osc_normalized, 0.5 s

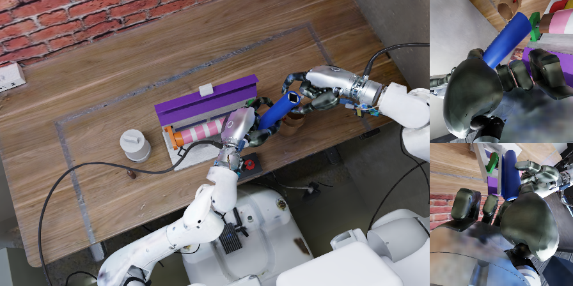R 394 -172 432, 5 84 -54, -100 3 -4, 37, tips 41 -138 241, 41 -188 242, 32 -140 150, 53 -143 142, 67 -149 120. L 398 -138 360, 1 -92 -39, 100 0 3, 37, tips -8 143 239, -8 192 238, 4 149 142, 22 153 132, 41 163 118. Camera 101 162 1357, 28 -12 -95, -39 -92 0

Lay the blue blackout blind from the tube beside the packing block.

[-0.014, -0.046, 0.031, -0.002, 0.000, 0.006, -0.27, -0.019, 0.062, 0.016, -0.014, -0.060, 0.011, 0.000, 0.000, 0.000, 0.000, 0.000, 0.000, 0.000, 0.000, 0.000, -0.001, -0.001, 0.003, 0.000, 0.000, 0.000, 1.00, 0.000, 0.000, 0.000, 0.000, 0.000, 0.000, 0.000, 0.000, 0.000, 0.000, 0.000, 0.000, 0.000, 0.000, 0.000]
